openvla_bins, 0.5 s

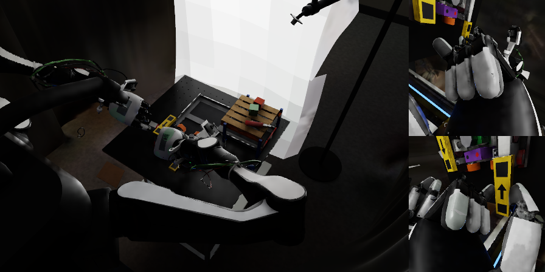R -73 70 1012, -1 64 77, 84 43 -34, 24, tips 37 95 69, 38 46 74, 23 74 6, 39 72 -7, 54 70 -19. L -206 -34 1054, 10 76 64, 82 30 -48, 32, tips 35 -103 74, 36 -45 77, 19 -74 13, 34 -73 -1, 49 -73 -14. Camera 899, 0 -64 -77

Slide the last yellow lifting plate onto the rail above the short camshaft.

132 123 132 127 127 129 0 128 128 128 128 128 128 128 128 128 128 128 128 128 128 128 128 128 128 128 128 128 100 128 128 128 128 128 128 128 128 128 128 128 128 128 128 128
